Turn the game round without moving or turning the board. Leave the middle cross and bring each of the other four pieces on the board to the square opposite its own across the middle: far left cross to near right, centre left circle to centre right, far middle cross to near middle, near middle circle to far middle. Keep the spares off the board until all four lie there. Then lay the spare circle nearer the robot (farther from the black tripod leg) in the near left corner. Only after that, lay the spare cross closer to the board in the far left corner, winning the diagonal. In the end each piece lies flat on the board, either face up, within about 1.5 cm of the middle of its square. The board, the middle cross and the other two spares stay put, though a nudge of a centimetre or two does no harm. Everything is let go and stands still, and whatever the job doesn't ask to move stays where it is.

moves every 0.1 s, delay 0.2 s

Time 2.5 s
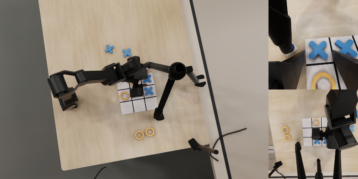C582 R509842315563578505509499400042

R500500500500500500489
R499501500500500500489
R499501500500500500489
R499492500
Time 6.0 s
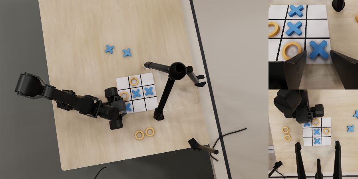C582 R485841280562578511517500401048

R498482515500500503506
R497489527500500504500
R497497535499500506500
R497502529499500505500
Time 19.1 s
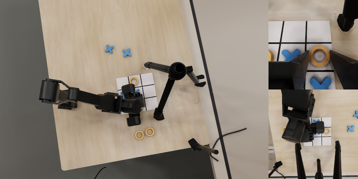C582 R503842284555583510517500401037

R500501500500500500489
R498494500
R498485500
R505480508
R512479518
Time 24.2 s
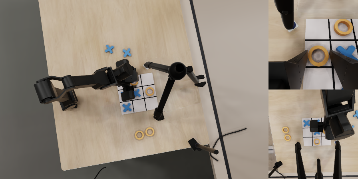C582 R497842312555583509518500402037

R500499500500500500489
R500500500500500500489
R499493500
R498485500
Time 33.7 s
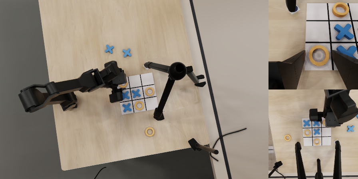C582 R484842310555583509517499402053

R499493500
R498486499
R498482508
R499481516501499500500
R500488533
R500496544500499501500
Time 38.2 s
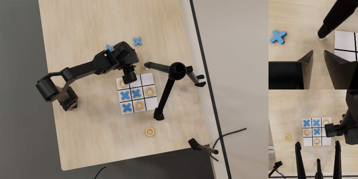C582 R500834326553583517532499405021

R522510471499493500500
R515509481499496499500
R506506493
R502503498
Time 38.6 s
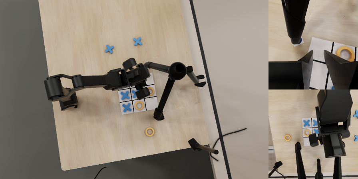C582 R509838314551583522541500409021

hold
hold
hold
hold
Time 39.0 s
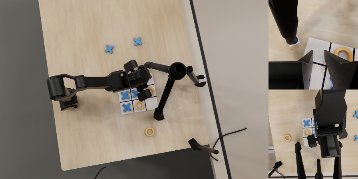C582 R510838313551583523542499409021

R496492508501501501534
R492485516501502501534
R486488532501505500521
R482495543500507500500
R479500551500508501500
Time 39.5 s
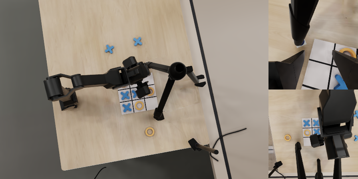C582 R507834320551583522540500408058

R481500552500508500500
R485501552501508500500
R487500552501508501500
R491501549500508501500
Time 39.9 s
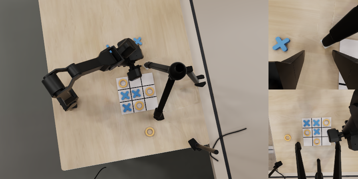C582 R499835341553583516530500404056

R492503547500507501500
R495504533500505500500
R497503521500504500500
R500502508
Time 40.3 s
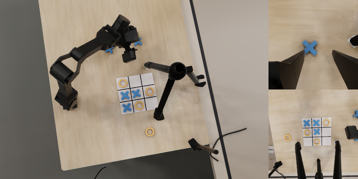C582 R496836359554583511520500402056

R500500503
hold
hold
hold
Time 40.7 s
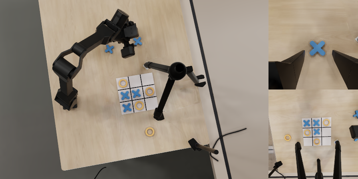C582 R496836361554583510518500402056

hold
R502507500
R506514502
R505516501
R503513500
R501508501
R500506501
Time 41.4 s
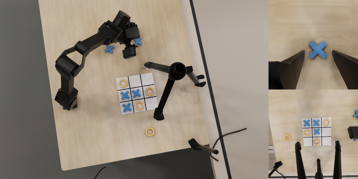C582 R498841361554583510518499402056

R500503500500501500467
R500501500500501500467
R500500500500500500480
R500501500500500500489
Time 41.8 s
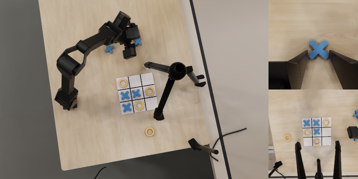C582 R498843361554583509518499402035

R500501500500500500489
R499500501500500500489
R498493500
R498485499
R500480491500499500490
R501480483501497500490
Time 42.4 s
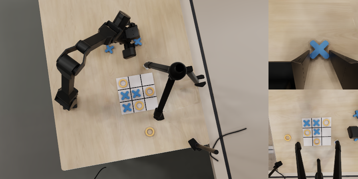C582 R498840361554584509518499402035

R504489465500495500490
R506495454500493499490
R509499447500492499490
R510499448500491499490
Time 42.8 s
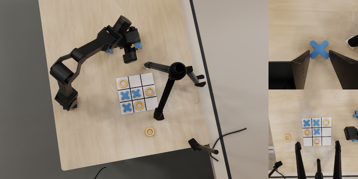C582 R499835349554584513523500403035

R513500448499491499490
R516500448499492499490
R517505452500492500490
R522510445498496499490
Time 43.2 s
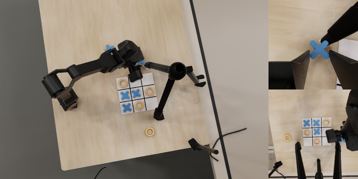C582 R501834333548583527542505409035

R500500500500500500490
R500500500500500500490
R505488506503498496490
R508491498501500497490
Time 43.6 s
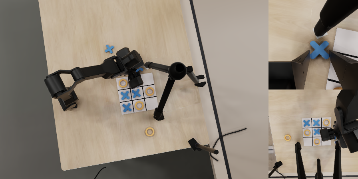C582 R498840330542588524541505409035

R498499504
hold
hold
hold
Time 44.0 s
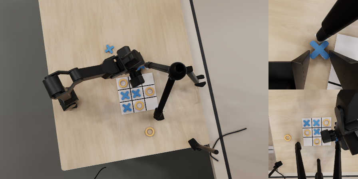C582 R501838329545586524541504409035

R497496496498500497490
R493494492497500494490
R498493480498500494490
R504494471500500496490
R516499468
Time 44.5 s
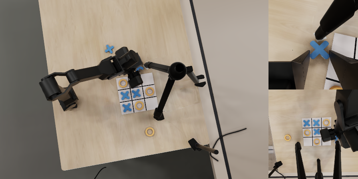C582 R499836326549584522542499409035

R524504470
R525506479
R521506488
R511504497
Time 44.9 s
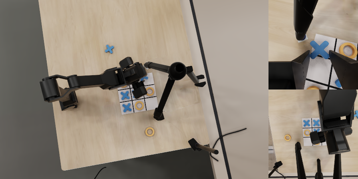C582 R507837314550583523542500409035

R503501499
hold
hold
R500505501
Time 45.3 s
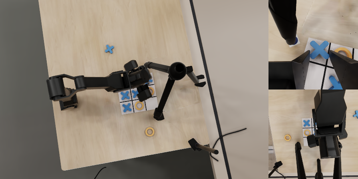C582 R510838313550583523542500409035

R500511502
R501510501
R501507500
R500503500499500499518
R499502500500500500518
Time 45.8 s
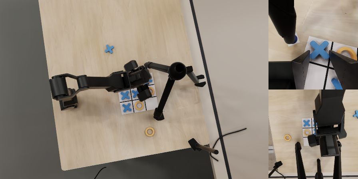C582 R510841314550583524542500409035

R499501500500500500513
hold
hold
hold
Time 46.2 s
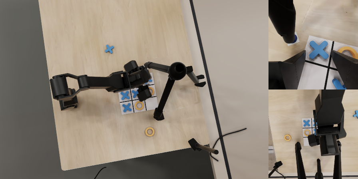C582 R510842314551583524542500409051

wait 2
R500493500
R499486499
R494483496500501500536
R490484491500502500536
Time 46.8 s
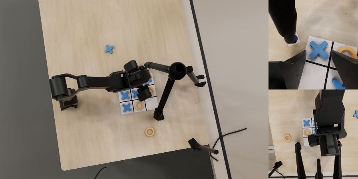C582 R509839314551583524542500409050

R481474483500503500522
R474464477500504500500
R472461476499505500500
R473463477500504500500
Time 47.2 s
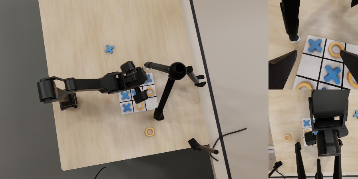C582 R503828308552583521538500408086

R481473484500503500500
R487484489
R494492496
R499497498
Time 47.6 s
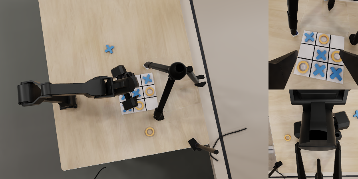C582 R495817301553583519534500406085

hold
hold
hold
hold
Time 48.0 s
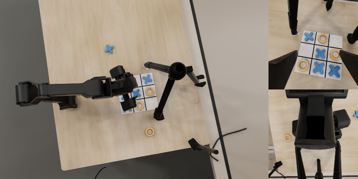C582 R495816301553583519534500406085

hold
hold
hold
hold
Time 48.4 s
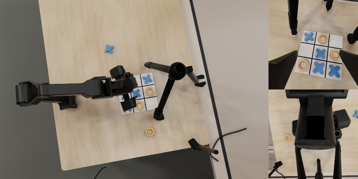C582 R495816301553583519534500406085

hold
hold
hold
hold
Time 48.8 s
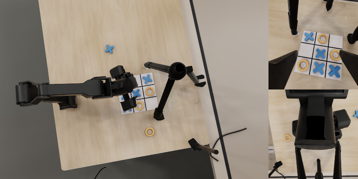C582 R495816301553583519534500406085

hold
hold
hold
hold
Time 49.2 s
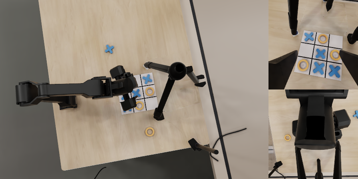C582 R495816301553583519534500406085

done
